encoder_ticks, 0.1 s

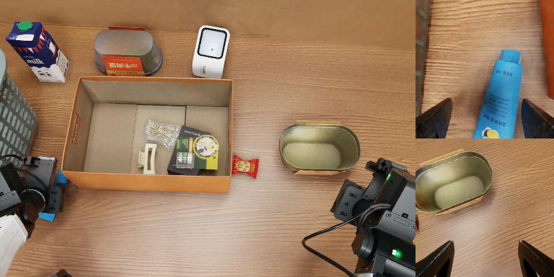R joints -21 53 52 -54 -1 -1, 234 -335 216, 54 -18 -82, -33 -94 -1, 59. L joints 29 75 23 -7 9 32, 249 359 40, 51 11 -86, -2 -99 -14, 60. Camera 64 -44 923, 36 2 -93, 6 -100 0
1814,2655,2640,1438,2033,2037,59,2382,2907,2310,1966,2147,2408,60

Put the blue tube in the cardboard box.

1814,2655,2640,1438,2033,2037,60,2423,2948,2285,2021,2240,2422,54
